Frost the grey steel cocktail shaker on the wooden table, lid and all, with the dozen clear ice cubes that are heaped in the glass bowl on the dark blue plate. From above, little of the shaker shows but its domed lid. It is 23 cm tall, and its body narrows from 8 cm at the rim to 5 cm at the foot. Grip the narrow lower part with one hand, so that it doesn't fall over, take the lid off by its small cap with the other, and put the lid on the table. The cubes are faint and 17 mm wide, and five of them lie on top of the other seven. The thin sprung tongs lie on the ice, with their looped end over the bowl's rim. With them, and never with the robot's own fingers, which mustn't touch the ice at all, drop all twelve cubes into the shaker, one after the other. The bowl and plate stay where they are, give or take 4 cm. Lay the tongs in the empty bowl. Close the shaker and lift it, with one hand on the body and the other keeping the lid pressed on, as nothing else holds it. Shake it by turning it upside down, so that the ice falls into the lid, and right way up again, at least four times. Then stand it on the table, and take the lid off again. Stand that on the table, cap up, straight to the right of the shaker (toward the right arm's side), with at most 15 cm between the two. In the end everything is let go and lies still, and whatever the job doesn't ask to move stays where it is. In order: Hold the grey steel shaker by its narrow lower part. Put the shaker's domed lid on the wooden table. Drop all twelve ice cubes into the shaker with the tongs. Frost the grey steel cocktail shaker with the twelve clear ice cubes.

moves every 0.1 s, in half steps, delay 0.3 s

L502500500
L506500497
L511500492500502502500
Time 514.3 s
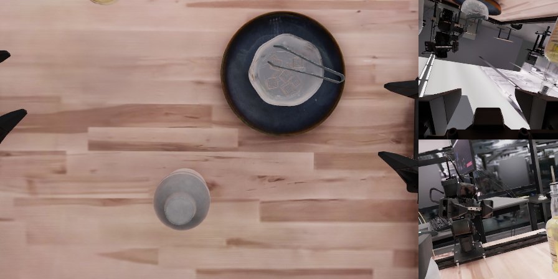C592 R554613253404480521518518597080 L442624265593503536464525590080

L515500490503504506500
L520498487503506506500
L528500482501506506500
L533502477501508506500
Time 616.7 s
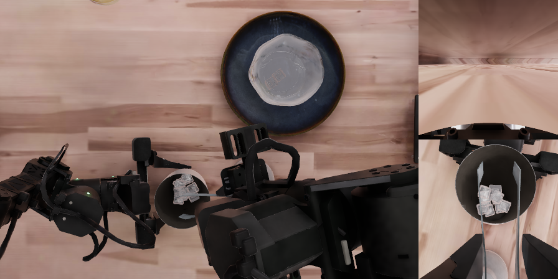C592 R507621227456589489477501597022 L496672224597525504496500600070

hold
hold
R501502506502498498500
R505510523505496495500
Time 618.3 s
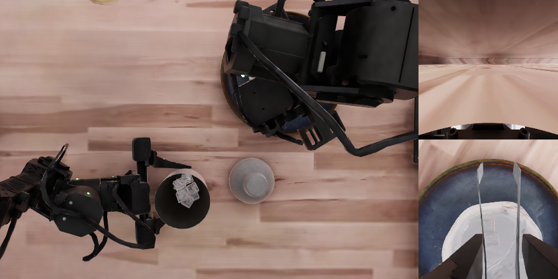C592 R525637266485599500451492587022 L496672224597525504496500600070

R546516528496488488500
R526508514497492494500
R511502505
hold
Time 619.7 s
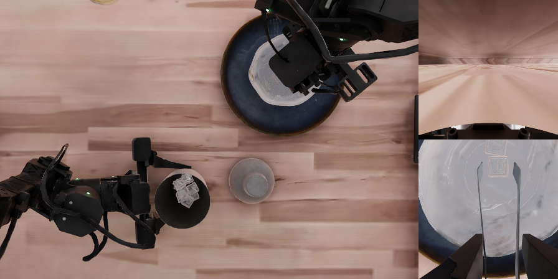C592 R542653280500600496437503577022 L496672224597525504496500600070

hold
hold
hold
R500500500500500500494
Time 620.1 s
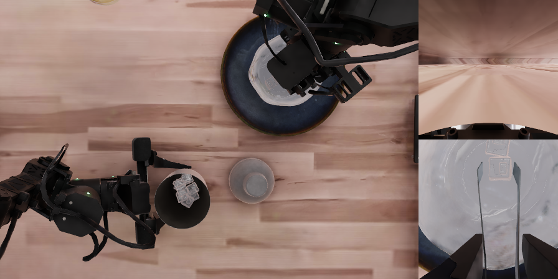C592 R542658280500600496437503577022 L496672224597525504496500600070

R500500500500500500494
hold
hold
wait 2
R500488500
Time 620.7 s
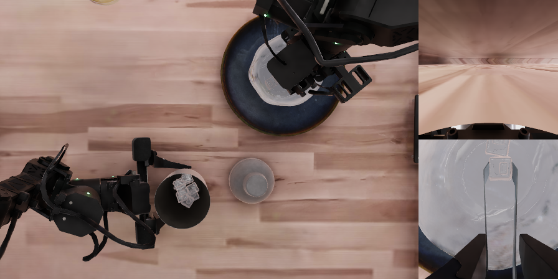C592 R542658280500600496437503577019 L496672224597525504496500600070

R500476500
R498468502
R500470500
R500470500
R500470500
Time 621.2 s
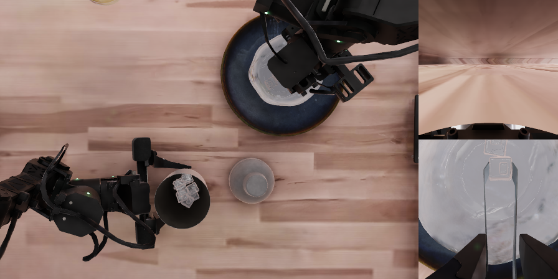C592 R542655280500600496437503577019 L496672224597525504496500600070

R500470500
R500474500
R500474500
R500474500
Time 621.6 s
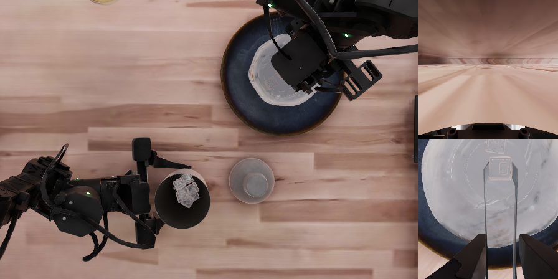C592 R542649280501600496437503577019 L496672224597525504496500600070

R500470500
R500470500
R500468500
R500470500
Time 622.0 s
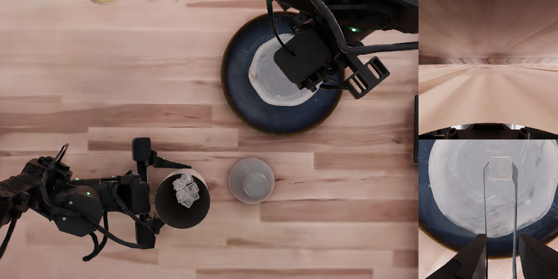C592 R542643280500600496437503577019 L496672224597525504496500600070

R500470500
R500476500
R500488500
hold
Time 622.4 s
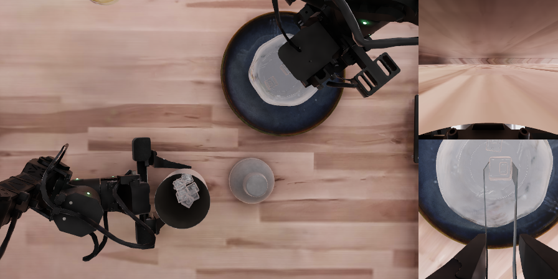C592 R542637280500600496437503577019 L496672224597525504496500600070

hold
hold
R478496487499500506500
R422482448493498519500
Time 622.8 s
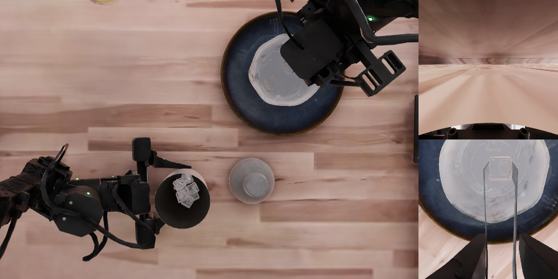C592 R542635280500600496437503577019 L496672224597525504496500600070

R361462390483496535500
R336446337472494544500
R349436305463492541500
R389438312462490532500
R437456366472490518500
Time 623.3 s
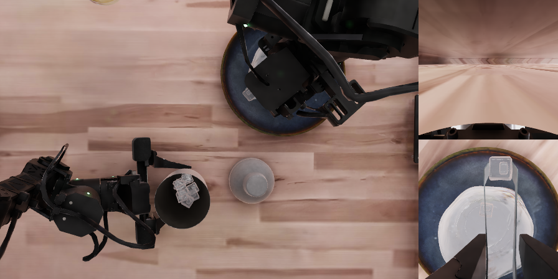C592 R523630265485598489435499576019 L496672224597525504496500600070

R476482443489496506500
R495496491
hold
hold
